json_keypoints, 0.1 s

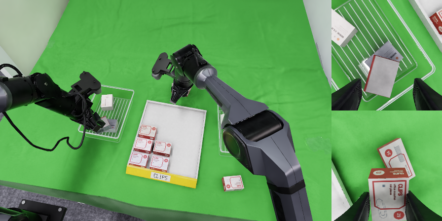R 485 -26 73, 32 2 -95, 90 -32 30, 36. L 311 221 101, 25 -27 -93, -60 -80 7, 53. Camera 12 -38 689, 51 8 -85, 15 -99 0
{"right": {"points": [445.9, -28.9, 187.0, 459.3, -17.4, 65.0, 509.9, -35.4, 81.9]}, "left": {"points": [280.0, 254.0, 212.1, 288.5, 192.0, 103.3, 332.6, 250.4, 98.2]}}

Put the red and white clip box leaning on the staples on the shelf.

{"right": {"points": [416.9, -15.8, 190.7, 424.1, -6.0, 68.8, 470.7, -16.4, 80.7]}, "left": {"points": [275.7, 260.4, 203.7, 279.6, 193.5, 97.3, 329.3, 249.2, 90.5]}}
